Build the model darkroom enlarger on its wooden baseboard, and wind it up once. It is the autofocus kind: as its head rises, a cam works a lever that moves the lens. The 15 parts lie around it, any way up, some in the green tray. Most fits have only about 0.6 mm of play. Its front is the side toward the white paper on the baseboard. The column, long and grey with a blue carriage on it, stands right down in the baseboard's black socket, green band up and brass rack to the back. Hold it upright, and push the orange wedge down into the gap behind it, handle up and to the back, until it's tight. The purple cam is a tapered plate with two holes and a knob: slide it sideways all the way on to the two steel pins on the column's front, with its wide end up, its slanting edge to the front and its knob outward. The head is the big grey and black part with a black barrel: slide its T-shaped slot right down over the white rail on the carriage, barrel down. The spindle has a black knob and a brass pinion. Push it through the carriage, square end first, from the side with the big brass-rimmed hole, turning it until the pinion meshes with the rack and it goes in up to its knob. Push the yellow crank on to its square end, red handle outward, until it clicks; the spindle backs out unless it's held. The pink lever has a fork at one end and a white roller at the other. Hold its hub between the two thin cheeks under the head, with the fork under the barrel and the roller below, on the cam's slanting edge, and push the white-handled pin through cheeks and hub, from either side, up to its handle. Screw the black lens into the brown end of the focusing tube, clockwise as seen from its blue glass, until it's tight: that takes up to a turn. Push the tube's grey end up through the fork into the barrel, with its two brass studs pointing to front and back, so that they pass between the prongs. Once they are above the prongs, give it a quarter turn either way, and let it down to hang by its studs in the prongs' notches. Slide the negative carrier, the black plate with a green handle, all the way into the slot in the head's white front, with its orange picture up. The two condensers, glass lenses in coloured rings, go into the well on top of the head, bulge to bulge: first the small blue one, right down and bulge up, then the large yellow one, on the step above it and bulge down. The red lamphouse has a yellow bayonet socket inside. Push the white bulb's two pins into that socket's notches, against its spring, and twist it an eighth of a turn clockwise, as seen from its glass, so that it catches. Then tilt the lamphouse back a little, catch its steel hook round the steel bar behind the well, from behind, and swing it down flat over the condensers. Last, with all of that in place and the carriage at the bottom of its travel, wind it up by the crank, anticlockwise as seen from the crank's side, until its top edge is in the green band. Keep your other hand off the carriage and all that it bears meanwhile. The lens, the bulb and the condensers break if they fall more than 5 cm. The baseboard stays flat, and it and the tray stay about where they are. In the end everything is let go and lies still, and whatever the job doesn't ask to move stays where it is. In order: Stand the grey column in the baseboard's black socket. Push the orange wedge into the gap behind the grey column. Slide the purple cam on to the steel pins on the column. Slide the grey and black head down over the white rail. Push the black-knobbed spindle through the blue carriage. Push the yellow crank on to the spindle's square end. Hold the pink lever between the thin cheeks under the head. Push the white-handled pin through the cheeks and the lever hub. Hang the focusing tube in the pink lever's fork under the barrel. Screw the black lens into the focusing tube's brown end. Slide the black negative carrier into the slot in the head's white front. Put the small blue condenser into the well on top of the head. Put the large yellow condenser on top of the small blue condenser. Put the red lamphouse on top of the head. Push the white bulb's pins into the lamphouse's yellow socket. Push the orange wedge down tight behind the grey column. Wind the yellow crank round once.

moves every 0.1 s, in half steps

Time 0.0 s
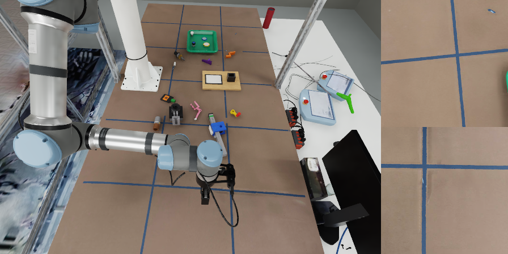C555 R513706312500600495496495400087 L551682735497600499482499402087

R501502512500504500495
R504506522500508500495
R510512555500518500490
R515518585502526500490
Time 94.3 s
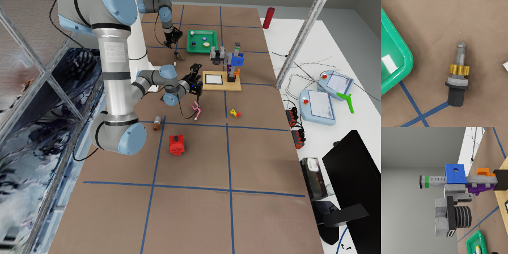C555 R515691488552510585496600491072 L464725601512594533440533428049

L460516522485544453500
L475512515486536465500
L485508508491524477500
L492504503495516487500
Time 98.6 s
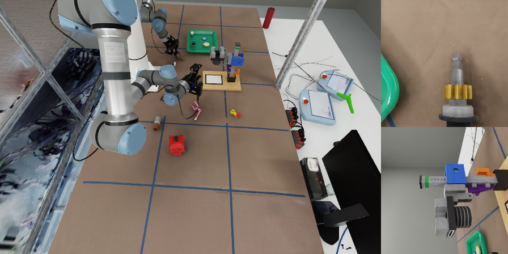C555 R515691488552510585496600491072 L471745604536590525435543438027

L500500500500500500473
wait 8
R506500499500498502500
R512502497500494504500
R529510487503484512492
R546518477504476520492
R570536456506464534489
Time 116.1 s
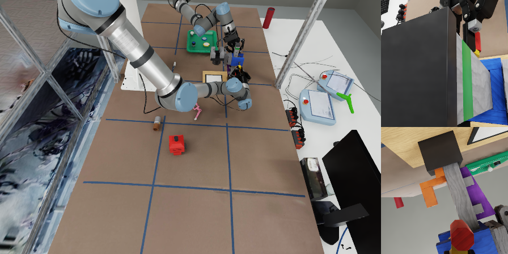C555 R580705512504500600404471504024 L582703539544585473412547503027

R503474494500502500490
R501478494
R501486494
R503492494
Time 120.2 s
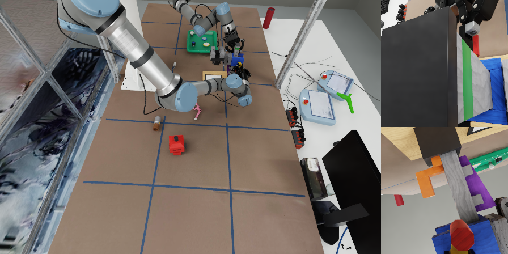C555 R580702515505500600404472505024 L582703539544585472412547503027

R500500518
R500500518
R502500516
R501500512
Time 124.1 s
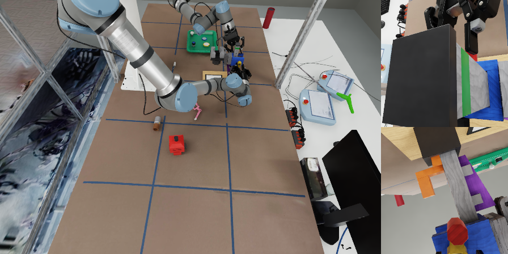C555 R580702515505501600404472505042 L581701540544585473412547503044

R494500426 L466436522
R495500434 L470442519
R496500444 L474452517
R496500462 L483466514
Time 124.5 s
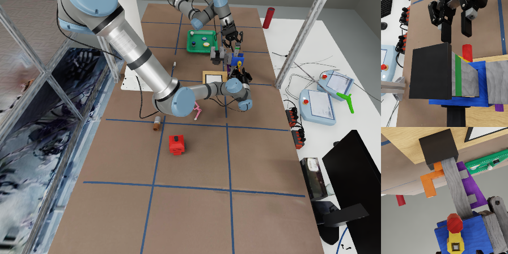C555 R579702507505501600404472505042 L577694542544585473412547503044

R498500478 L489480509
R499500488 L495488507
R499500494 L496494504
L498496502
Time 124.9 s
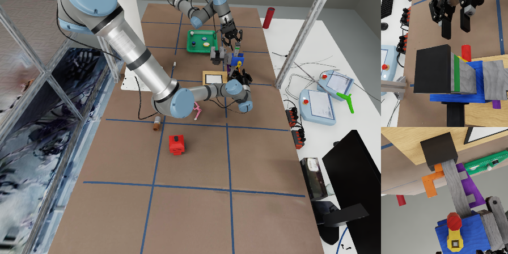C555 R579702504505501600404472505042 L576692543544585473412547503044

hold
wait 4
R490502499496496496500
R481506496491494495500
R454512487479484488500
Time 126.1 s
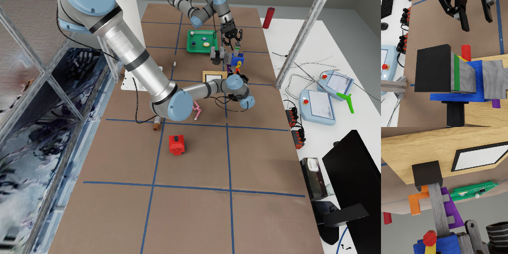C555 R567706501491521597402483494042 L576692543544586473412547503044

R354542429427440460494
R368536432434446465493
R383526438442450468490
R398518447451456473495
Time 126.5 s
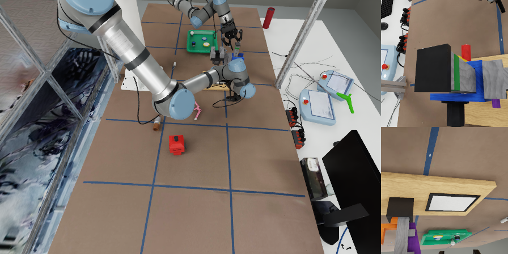C555 R552712492476551583403495476035 L576692543544586473412547503044

R408514452455460477500
R417510457459464478500
R421510458460466480500
R417512459459464478500
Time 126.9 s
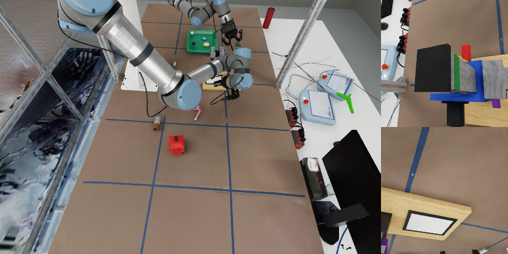C555 R543714486472566570407498464033 L576692543544586473412547503044

R415514455455462477500
R403516442447456472500
R392520431438450466500
R378522415425440462500
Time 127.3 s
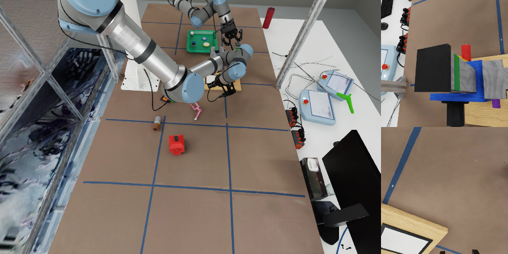C555 R531717479471583547415500448033 L576692543544586473412547503044

R369520402417432457500
R374516399419434460500
R385512402423438462500
R411504421438450470500
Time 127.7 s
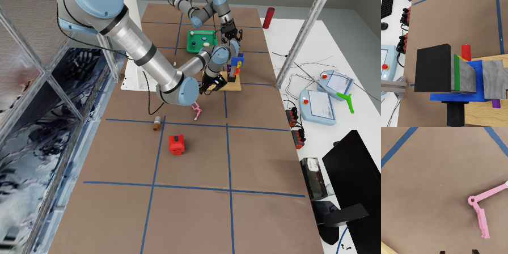C555 R517720468480597511430493429033 L576692543544586473412547503044

R433500439453462477500
R457498460470476485500
R473498477483486492500
R485500490492492497500
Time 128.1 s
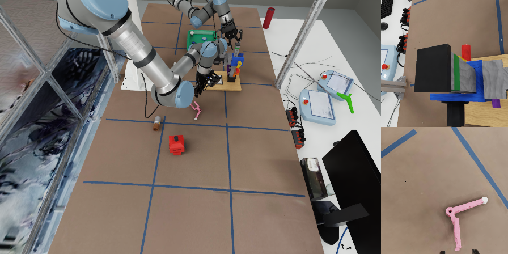C555 R511719462487599493438487422033 L576692543544586473412547503044

R491500495496496498500
R494500499
hold
hold
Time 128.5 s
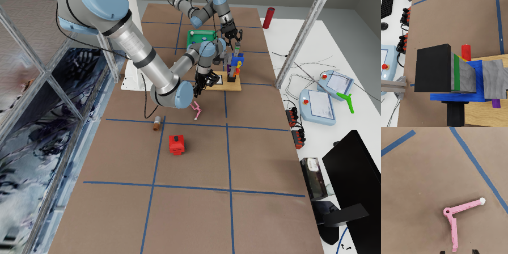C555 R510719462487599492439486422033 L576692543544586473412547503044

hold
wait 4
R506510495
R509518493
R516540482
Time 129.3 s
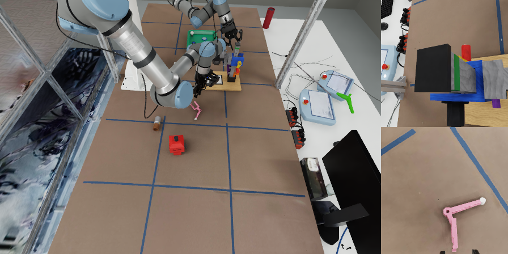C555 R510720462487599492440486422033 L576692543544585473412547503044

R523558471
R523570469
R521574470
R514572476
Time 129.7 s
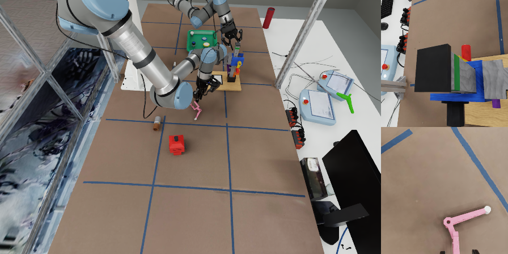C555 R513728458487599492440486422033 L576692543544585473412547503044

R506568481
R499564488
R495560490
R495548494
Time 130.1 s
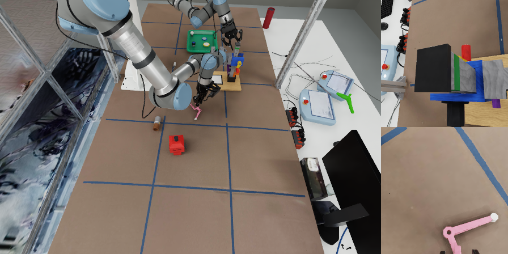C555 R513735457487599492440486422033 L576692543544586473412547503044

R495540494
R498526496
R498516498
R500510498
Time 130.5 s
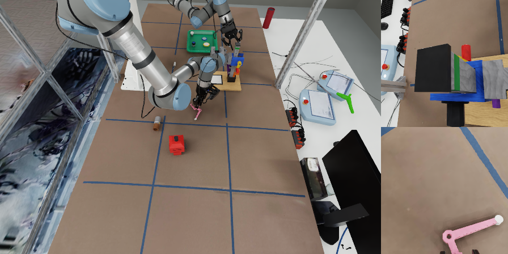C555 R512739456487599492440486422033 L576692543544586473412547503044

R500504498
hold
hold
hold
hold
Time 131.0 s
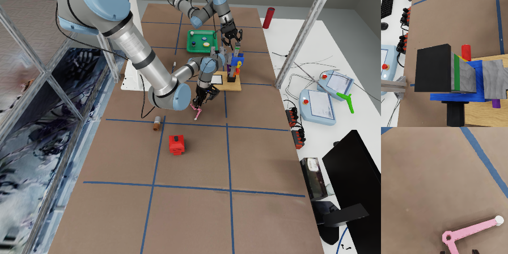C555 R512740456487599492439486422033 L576692543544586473412547503044

R500500500500500500466
R500500500500500500466
R500500500500500500466
R500500502
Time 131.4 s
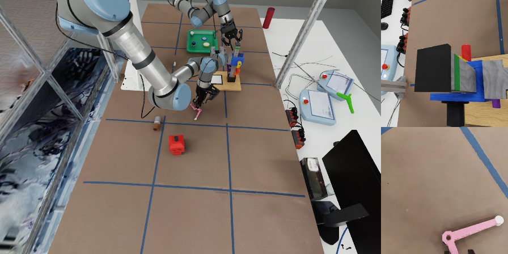C555 R512740456487599492439486422017 L576692543544586473412547503044

R500500500500500500476
R500500500500500500491
R500500500500500500492
R500500500500500500492
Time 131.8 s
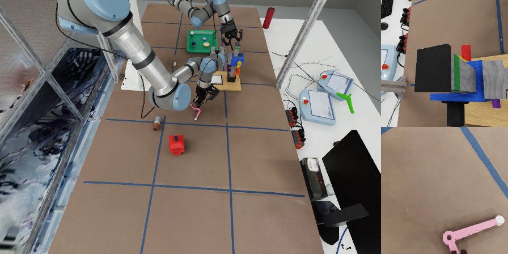C555 R512740456487599492439486422008 L576692543544586473412547503044

R500500500500500500492
hold
R500500500
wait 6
R500484500 L490504505
R500470500 L481508508498500502500
R505448510504500498492 L452522523497502506500
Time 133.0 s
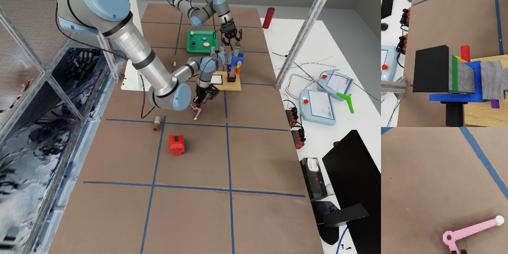C555 R512738456487599492439486422008 L575692543544585472412547503044

R510430515507500493492 L427534536495502511500
R523432542524500483492 L385550555492502515500
R535438567537498474492 L354562568490502519500
R554446609560498457492 L328572581488504521500
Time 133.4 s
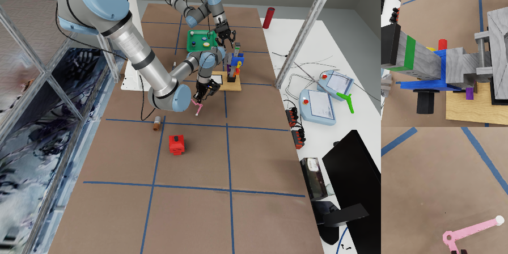C555 R514732459491600497439492421008 L566696548540587470410543503044

R572450641578498443492 L310578589489504525500
R585450670593500434492 L299580594487504526495
R589448690605500426492 L293582595487504528495
R588450698608500424492 L291582597487504528494
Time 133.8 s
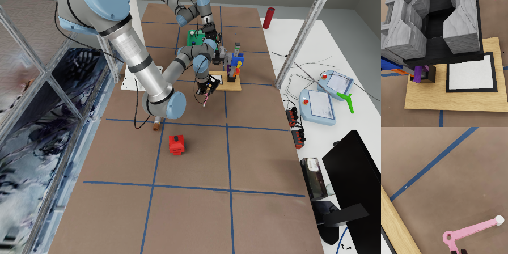C555 R525727479519592534444539426008 L540707560529589464405532502041

R586450698610498424492 L289582597487504528490
R579454687609498426492 L289580597487504528500
R571460675605498428492 L289580597487504528500
R563468658599500433492 L289578597485504528500
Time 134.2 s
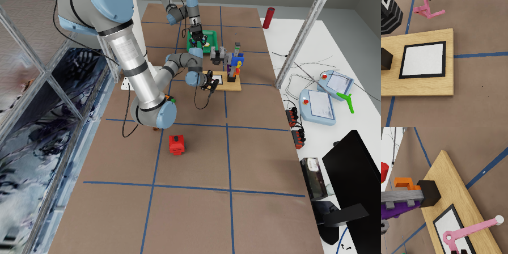C555 R535722502543558569465581453008 L515717571518589459402521503034

R556474643594500436492 L291578599485504528500
R545486618582500443492 L293578599485504526500
R537492601571500450492 L297576596487504526500
R530496573556500462492 L316568588488504523500
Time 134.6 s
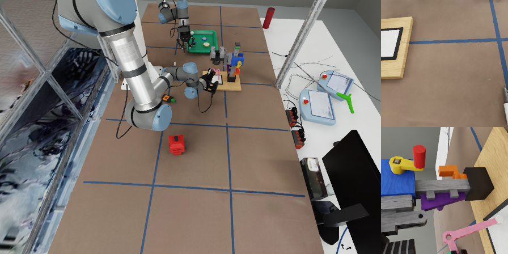C555 R541720518552519583488598486008 L490727582508588453401510503034

R526496554543500471492 L336560580490504521500
R526488535528500481492 L372546564492504517500
R528480521517500488492 L405536551493502513500
R525478511509500493492 L439524533497502508500
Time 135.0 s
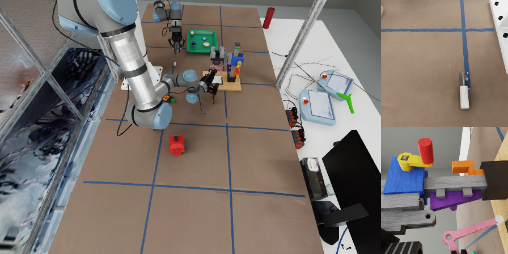C555 R544720523553502585497600500008 L473733590500586450400503505034

R523478506 L464516522
R518482502 L481510512
R512488501 L491506509
R508492501 L497504506
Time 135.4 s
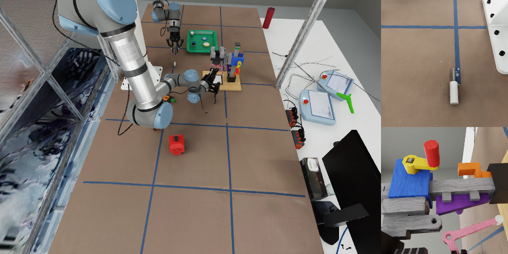C555 R547718523553500585498600501008 L470734591499586449400502505034

R504494502 L498502504
R504496502 L500502504
hold
hold
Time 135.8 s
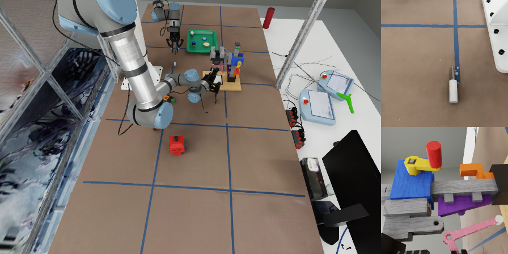C555 R547717523553500585498600501008 L470734592499586450400501505034

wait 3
R500500500
R502498498498498502492
R504496498
R504496498
R506492499
R506490501
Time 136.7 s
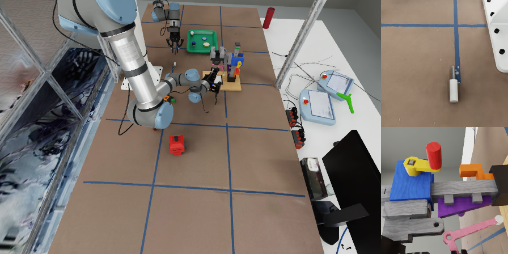C555 R548717523553501585498600500008 L470734592499586450400502505034

R508490501
R510488501
R508490501
R508492499
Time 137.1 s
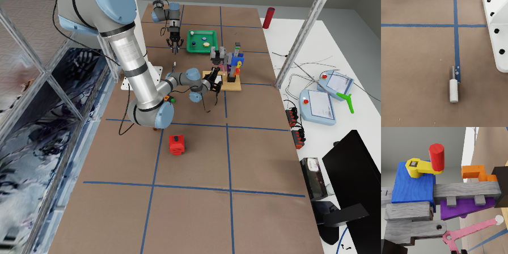C555 R549716523553501585497600500008 L470734592499586450400501505034

R504494500
R504494500
R502496500
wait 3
R502496502
R502496502
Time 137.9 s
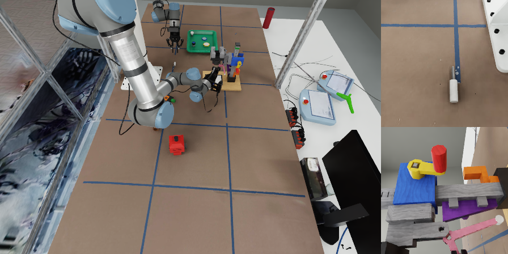C555 R549715523553501585498600500008 L470734592499586450400501505034

R504494502
R508492499
R510490499
R512488499
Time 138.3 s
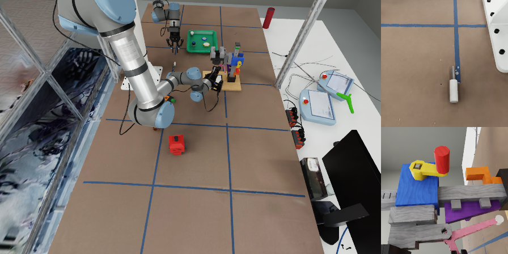C555 R550714523553501585498600500008 L470734592499586450400501505034

R510490499
R508492499
R504496500
hold
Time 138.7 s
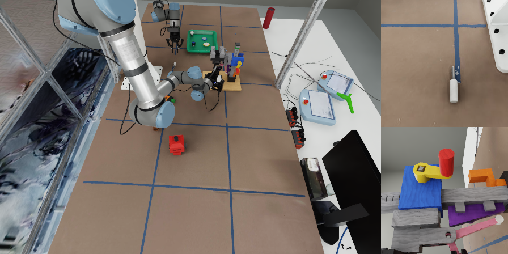C555 R551713523553501585498600500008 L470734592499586450400501505034

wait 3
L499504492
L498508482
L498520460
L498532440
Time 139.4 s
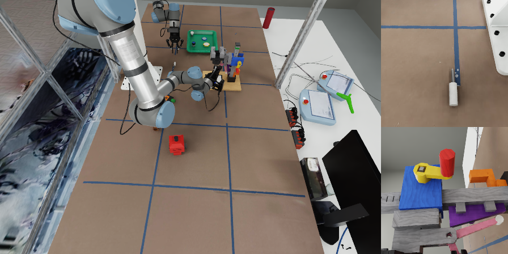C555 R551713523553501585498600501008 L470735590499586449400501505034

L499542434
L499546432
L498550442
L499552452
